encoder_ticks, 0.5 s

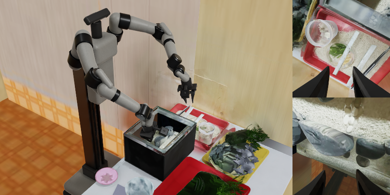R joints -65 30 -87 -67 113 47 5, 430 -109 126, -1 34 -94, 21 -92 -34, 43. L joints -69 32 -66 -91 19 67 -42, 526 124 271, 24 0 -97, -89 -39 -22, 33. Camera 1196 -1263 1337, -47 68 -56, 82 57 0
1306,2385,1063,1288,3329,2579,2105,43,1263,2411,1301,1009,2267,2805,1574,33

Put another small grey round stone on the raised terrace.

1368,2345,1059,1368,3352,2565,2166,43,1263,2411,1301,1009,2267,2805,1574,33
